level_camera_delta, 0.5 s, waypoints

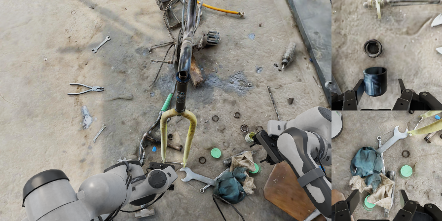R 398 974 187, -31 94 -16, -46 0 89, 70. L -29 1218 61, 1 100 -3, 99 -2 -15, 61. Camera 1253, 0 93 37, 100 0 0

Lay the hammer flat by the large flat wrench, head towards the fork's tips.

R440520480505475495499 L470410520503502502501
